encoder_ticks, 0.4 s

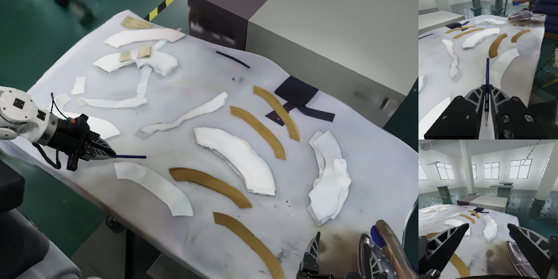R joints -97 -74 150 -117 1 39 81, 359 -409 234, 90 36 -25, 37 -93 -2, 82. L joints 74 1 -37 -130 -56 14 -8, 312 152 61, 40 -61 -69, -84 -55 0, 5. Camera 43 -345 945, 43 31 -85, 58 -82 0
948,1205,3754,712,2058,2493,2971,82,2893,2058,1629,569,1406,2206,1954,5

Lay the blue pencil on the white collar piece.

948,1205,3754,712,2058,2493,2971,82,2759,1780,1623,721,1665,2327,1610,0
